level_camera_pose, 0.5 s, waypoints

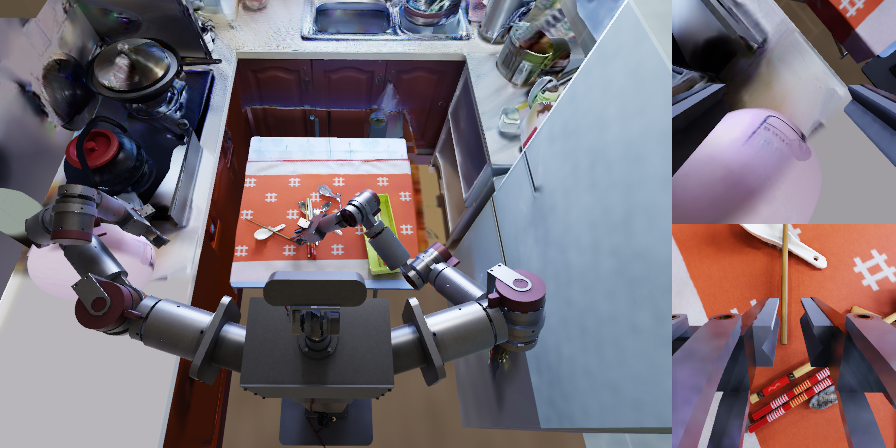R -132 1169 602, -52 82 25, 43 -1 90, 16. L -511 947 502, -2 96 27, 72 20 -66, 82. Camera 1222, 1 87 49, 100 -1 0
R467792400448582525543499590016 L372737375498596527572520434082

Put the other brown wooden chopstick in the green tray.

R461795402450583526546500589016
